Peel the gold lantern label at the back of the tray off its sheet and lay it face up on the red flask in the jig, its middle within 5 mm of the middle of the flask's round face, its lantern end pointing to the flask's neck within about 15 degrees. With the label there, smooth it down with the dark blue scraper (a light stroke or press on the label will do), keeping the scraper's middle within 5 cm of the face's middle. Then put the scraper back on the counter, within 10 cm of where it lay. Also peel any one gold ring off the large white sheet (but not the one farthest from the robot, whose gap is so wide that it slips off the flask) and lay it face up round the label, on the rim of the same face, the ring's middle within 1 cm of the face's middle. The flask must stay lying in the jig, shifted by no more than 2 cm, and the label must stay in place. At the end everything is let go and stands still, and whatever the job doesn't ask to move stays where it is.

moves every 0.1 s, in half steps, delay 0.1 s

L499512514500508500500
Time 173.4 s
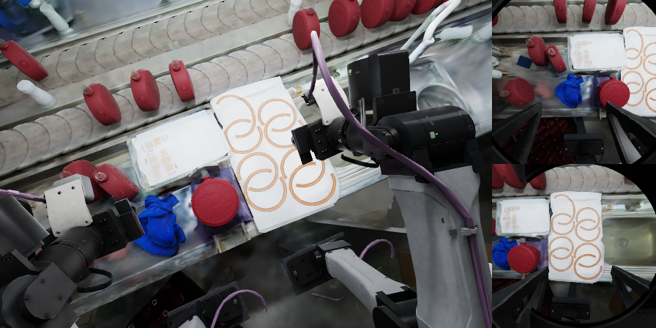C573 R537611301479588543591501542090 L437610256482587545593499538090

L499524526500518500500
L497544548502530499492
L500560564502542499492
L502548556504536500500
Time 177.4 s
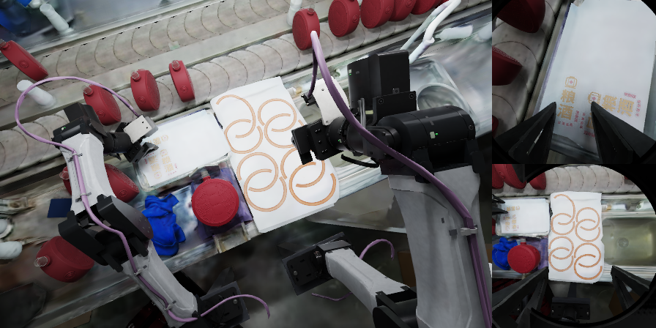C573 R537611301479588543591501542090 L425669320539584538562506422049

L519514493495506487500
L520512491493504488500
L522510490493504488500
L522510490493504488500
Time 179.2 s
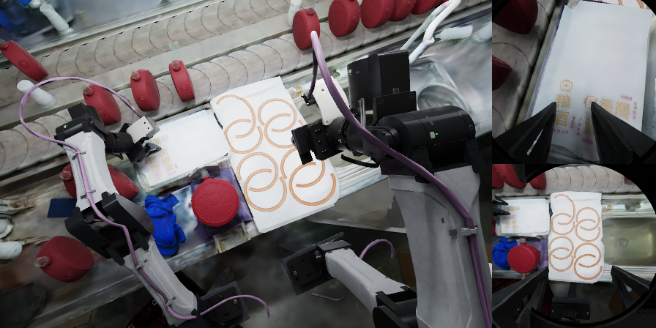C573 R537611301479588543591501542090 L427671319545583534560500420049

L487518514498496504500
L489522509495494503500
L489520504493492504500
L487518505493492504500
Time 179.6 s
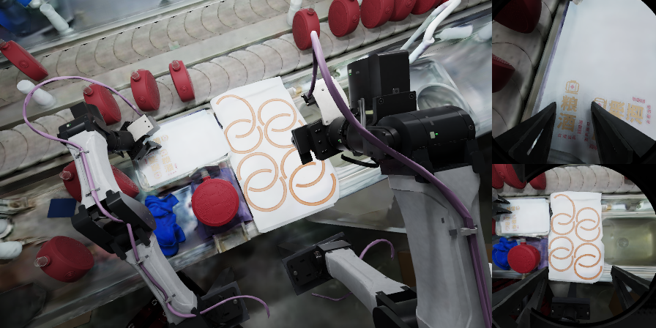C573 R537611301479588543591501542090 L426674322544583535561501421049

L488520503494494506500
L490522499493494504500
L493524495493496504500
L493528495493496504500
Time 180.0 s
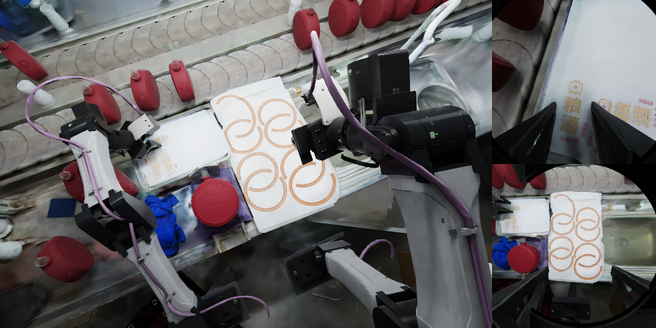C573 R537611301479588543591501542090 L426675323544583535561502421049

L493528495493496504500
L493526495493496504500
L493524495493496504500
L493522495493496504500
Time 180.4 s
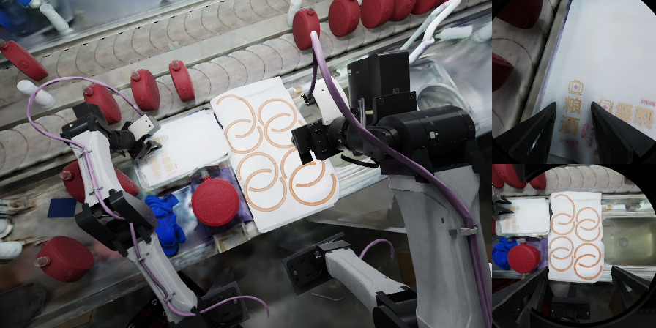C573 R537611301479588543591501542090 L426676323544583535561501421049

L493520495496496505500
L493518495496496505500
L493512495496496505500
L491510496496496505500
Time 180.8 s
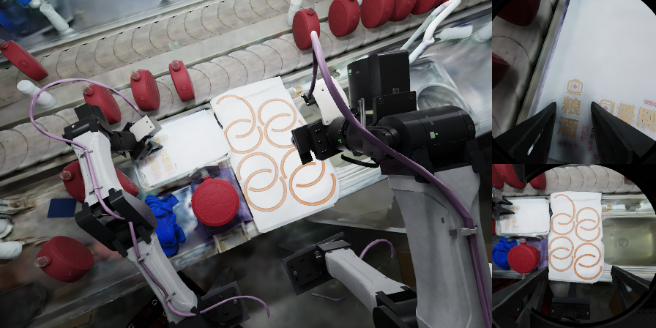C573 R537611301479588543591501542090 L426677323544583535562501421049

L491510496496496505500
L491510496497496506500
L491510496497496506500
L491510496497498506495
L491510496497498506495
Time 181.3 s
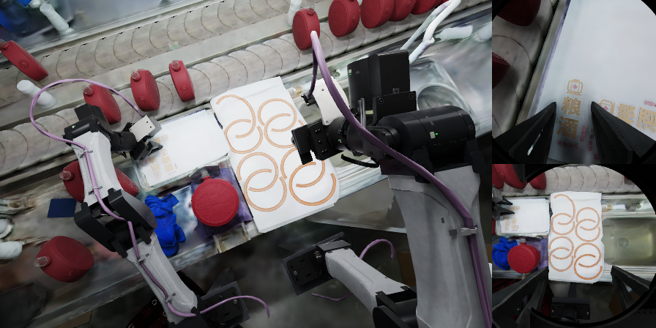C573 R537611301479588543591501542090 L426677323543583535562501422047

L493508495497498506495
L493508495497498506495
L494508497499500505495
L492506498499500505495
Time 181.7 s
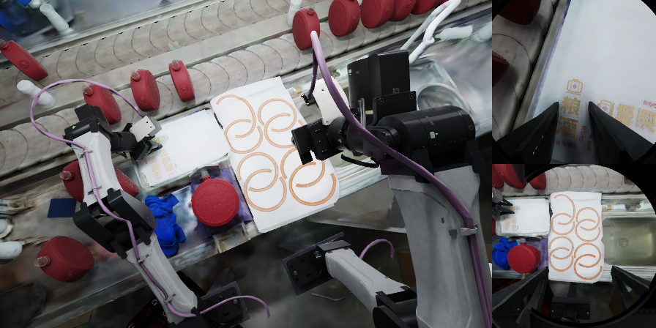C573 R537611301479588543591501542090 L426677323543583535563500422040

L492506498499500505495
L494508497499500505495
L492506498499500505495
L494506497499500505495
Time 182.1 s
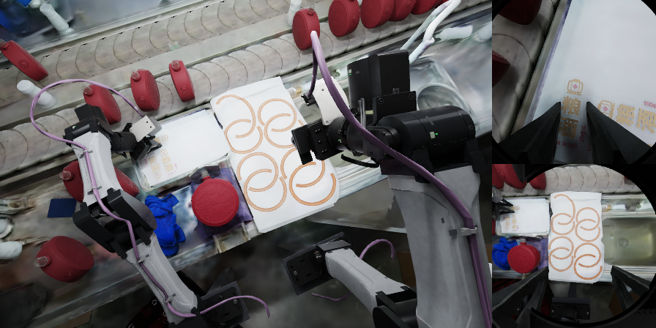C573 R537611301479588543591501542090 L426677323543583536563501422034

L494506497499502505495
L494508497498502504495
L494506497498502504495
L494506497498500504508
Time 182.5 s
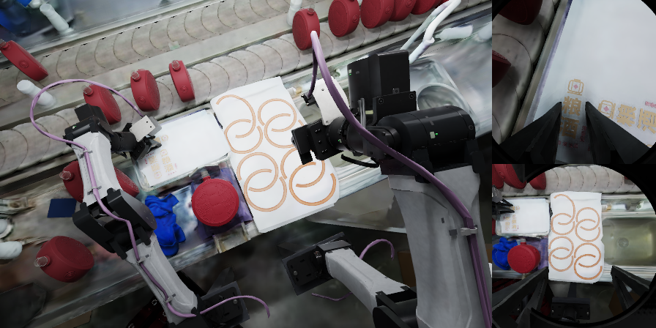C573 R537611301479588543591501542090 L426677323542583536563501422033

L493506495
L495508496
L496508498
L499508498
L500500500
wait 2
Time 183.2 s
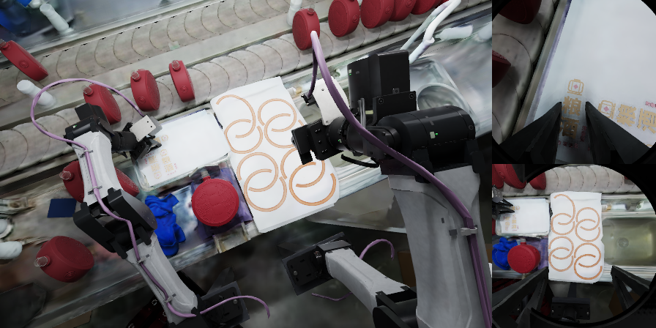C573 R537611301479588543591501542090 L426677323541584535563501422033

hold
hold
hold
hold
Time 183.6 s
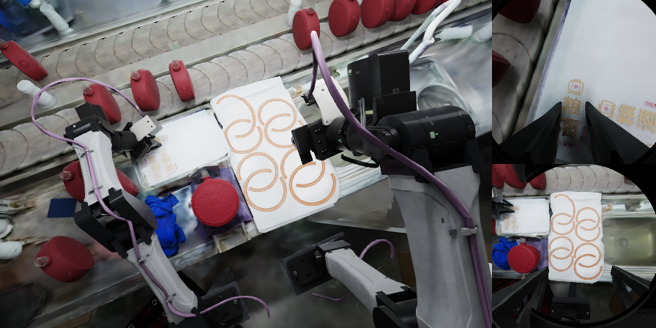C573 R537611301479588543591501542090 L426677323541584535563501422033

hold
L498478504505500501500
L495454507509500504500
L493432508515500505500
L493412511518500508500
L493396511520498511500
L496382509524496509500
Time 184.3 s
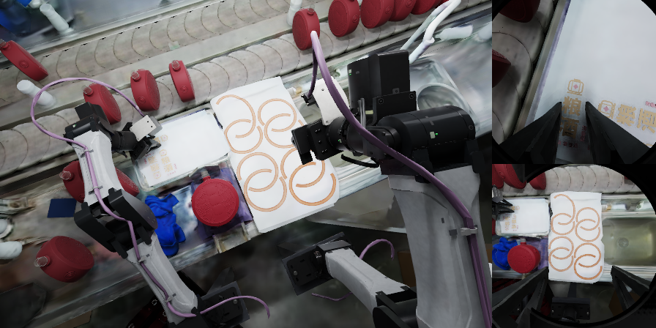C573 R537611301479588543591501542090 L425676323540585535563502422033

L501378509526494508500
L505384509526492506500
L511398503522488501500
L518410499520484498500
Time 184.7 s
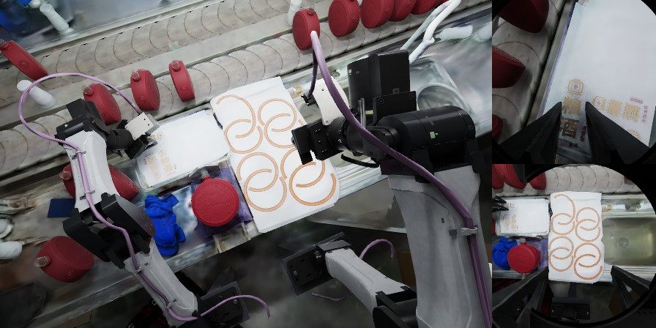C573 R537611301479588543591501542090 L426668321536585539564508424033

L525418495519480496500
L528420493520476495500
L528414493521474497500
L530410496523472496500
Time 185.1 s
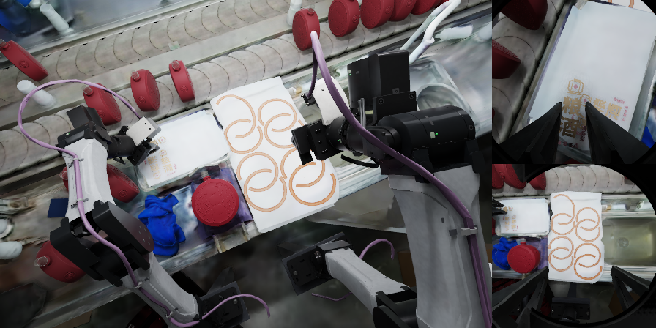C573 R537611301479588543591501542090 L429667314534585540572504430033

L535408496523470496500
L537410492522468494500
L540414486522464494500
L543416482524462493500
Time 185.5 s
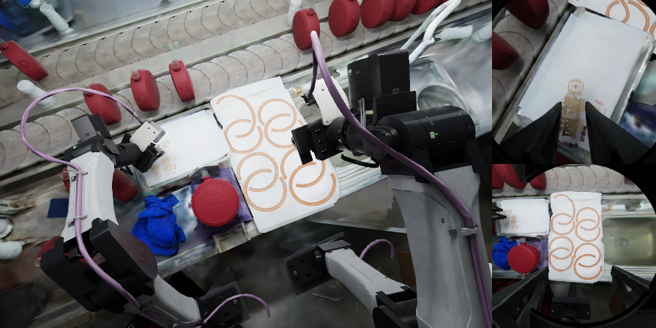C573 R537611301479588543591501542090 L435663309529584545581504441033

L545420481524458493500
L542422485524454493500
L542424485527448494500
L542428481526444492500
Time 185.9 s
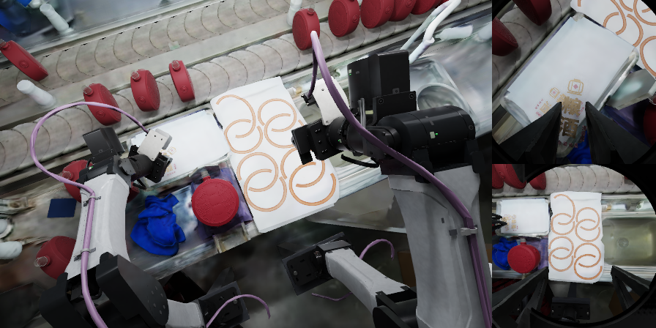C573 R537611301479588543591501542090 L443660302520584551591503459033

L544432477526442492500
L543432478526442492500
L543436475527440494500
L541440472526438492500
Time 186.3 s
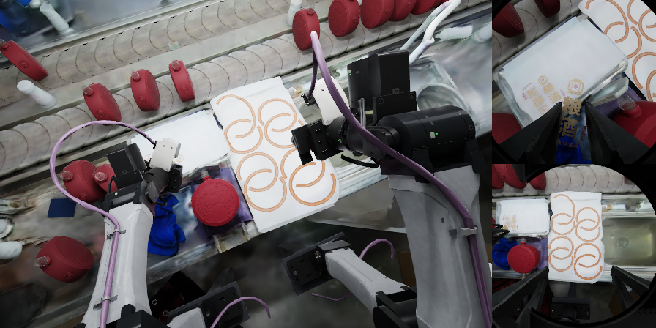C573 R537611301479588543591501542090 L452657294507583555598503483033

L540444470524438493500
L538446469524436493500
L538450466526436492500
L538452462527434494500
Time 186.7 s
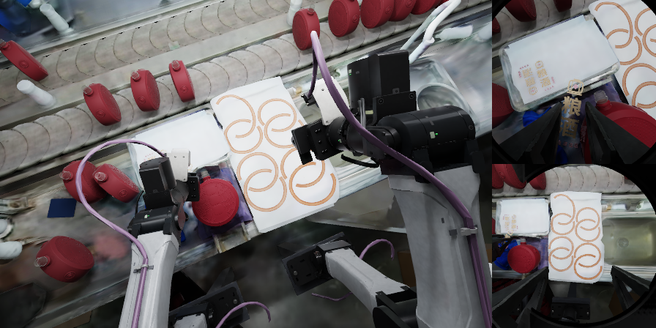C573 R537611301479588543591501542090 L461655286493582557600503508033

L539458455528436493500
L538462453527438494500
L525470456523446491500
L518478460520450491500
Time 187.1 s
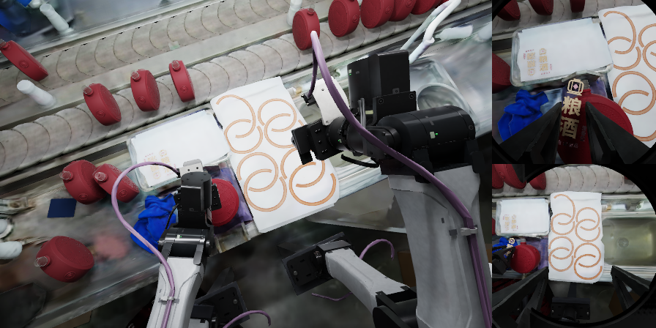C573 R537611301479588543591501542090 L471653279478578559595504530033

L515484462518456492500
L513486463517462493500
L511484471517470493500
L505482476517472493500
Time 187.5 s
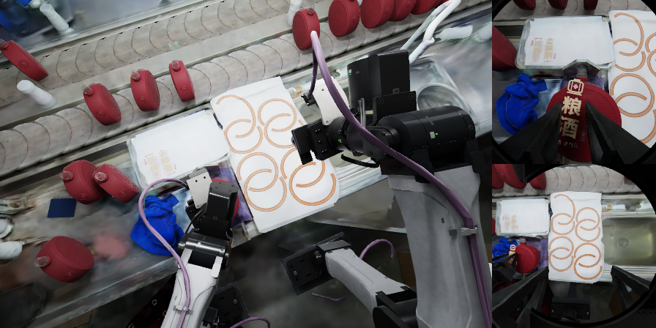C573 R537611301479588543591501542090 L474654274469577556589503546033

L504482479517476493500
L507484480517480493500
L508486482515482494500
L504486484514484492500
